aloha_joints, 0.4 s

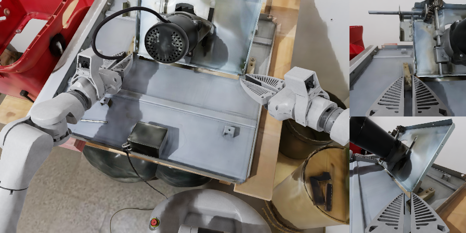R joints -45 -39 -20 -107 37 -47 26, 665 -43 181, 60 68 -43, 74 -67 -2, 15. L joints 61 45 -1 -110 -52 49 5, 711 320 181, 89 -17 -43, -19 -98 0, 18. Camera 230 29 827, 42 15 -90, 17 -98 -9
[1.056, 0.791, -0.018, -1.917, -0.911, 0.862, 0.095, 0.15, -0.791, -0.677, -0.351, -1.864, 0.640, -0.822, 0.458, 0.12]

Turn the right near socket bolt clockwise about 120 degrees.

[1.056, 0.791, -0.018, -1.917, -0.911, 0.862, 0.095, 0.14, -0.680, -0.725, -0.438, -1.671, 0.590, -0.651, 0.698, 0.13]
